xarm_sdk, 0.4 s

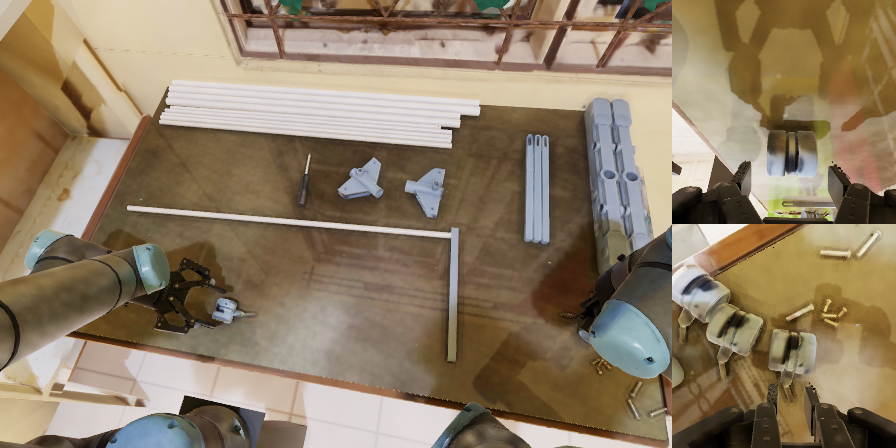R 349 -351 60, 0 -1 -100, -88 48 -1, 24. L 247 330 46, -2 -80 -60, 100 -2 -1, 65. Camera 102 -15 811, 42 17 -89, 19 -98 -9
right.set_servo_cartesian([349.0, -351.1, 59.9, -179.7, -0.3, -118.9])
right.set_gripper_position(232)
left.set_servo_cartesian([246.7, 330.0, 46.2, -179.4, 52.8, 89.2])
left.set_gripper_position(633)

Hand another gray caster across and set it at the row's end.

right.set_servo_cartesian([348.8, -351.6, 59.9, -179.7, -0.3, -118.9])
right.set_gripper_position(235)
left.set_servo_cartesian([248.8, 361.5, 131.0, -180.3, 45.2, 88.4])
left.set_gripper_position(638)
